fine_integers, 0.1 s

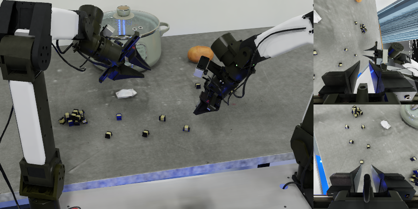R 267 -103 63, 27 51 -82, 89 -45 2, 26. L 293 39 177, 5 -82 -57, -22 -57 79, 26. Camera -756 208 748, 83 -16 -53, -19 -98 0
26730,-10293,6313,-23279,-14413,-7543,2646,29332,3911,17688,21776,-2142,1833,2575

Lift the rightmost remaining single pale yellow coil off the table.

25899,-9873,5776,-22681,-14936,-7347,2654,29390,3878,17600,22229,-1377,1347,2596
